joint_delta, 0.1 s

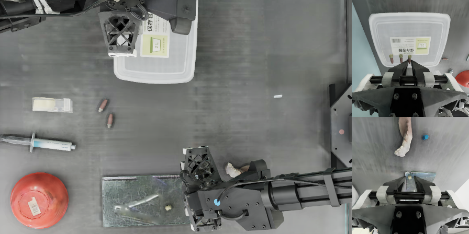R joints 15 20 20 0 48 -170, -108 -91 21, -1 2 -100, -100 -10 1, 23. L joints 26 25 -3 -3 63 30, 199 35 98, -1 -11 -99, -100 4 1, 8. Camera 16 12 859, 1 -8 -100, 0 -100 8

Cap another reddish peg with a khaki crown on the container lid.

R500500500500500500501 L495499502502500496492
